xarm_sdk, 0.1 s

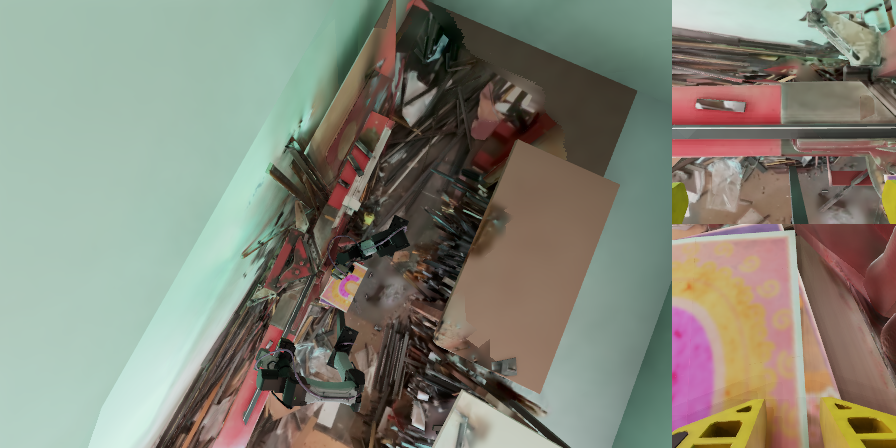R 180 -9 97, 15 80 -59, 98 -17 1, 25. L 277 356 395, 45 0 -89, 2 -100 0, 94. Camera 237 -117 1578, 4 -8 -100, -90 -43 0
right.set_servo_cartesian([180.4, -9.3, 96.9, 178.7, -54.0, 81.0])
right.set_gripper_position(223)
left.set_servo_cartesian([277.0, 355.6, 395.1, 179.8, -26.9, 1.0])
left.set_gripper_position(850)

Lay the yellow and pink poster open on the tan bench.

right.set_servo_cartesian([177.4, -12.5, 84.2, 180.1, -53.3, 80.1])
right.set_gripper_position(225)
